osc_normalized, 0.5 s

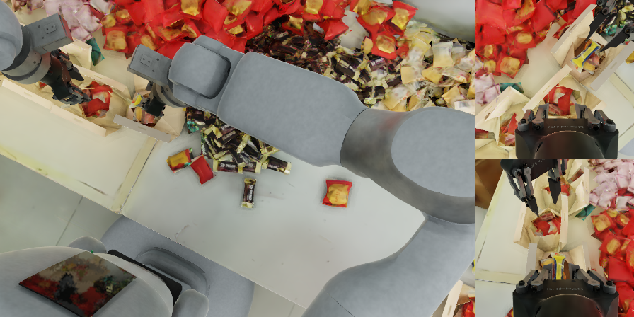R 358 165 119, -6 49 -87, 99 11 0, 27. L 317 281 120, 11 -9 -99, -67 -75 0, 45. Camera 211 -116 960, 14 7 -99, 44 -90 0

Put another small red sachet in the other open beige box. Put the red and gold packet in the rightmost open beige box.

[0.001, -0.142, -0.007, 0.003, 0.002, 0.000, -0.26, -0.005, -0.002, -0.001, 0.000, 0.000, 0.000, 0.10]
